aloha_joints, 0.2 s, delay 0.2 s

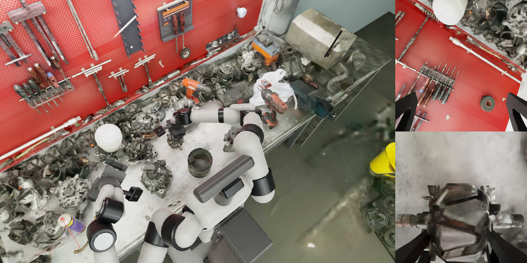R joints -43 40 -57 -104 -9 53 -65, 447 -117 77, -4 16 -99, 99 -14 -6, 50. L joints 46 69 127 -142 27 -37 -87, 279 253 454, 79 -1 -62, -32 85 -42, 89. Camera -135 204 1232, 40 -32 -86, -60 -80 2
[0.807, 1.204, 2.223, -2.476, 0.478, -0.654, -1.510, 0.99, -0.751, 0.694, -0.994, -1.807, -0.165, 0.926, -1.142, 0.56]

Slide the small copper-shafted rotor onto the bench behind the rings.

[0.807, 1.204, 2.223, -2.476, 0.478, -0.654, -1.510, 0.99, -0.666, 0.833, -0.949, -2.071, -0.109, 1.139, -1.018, 0.08]
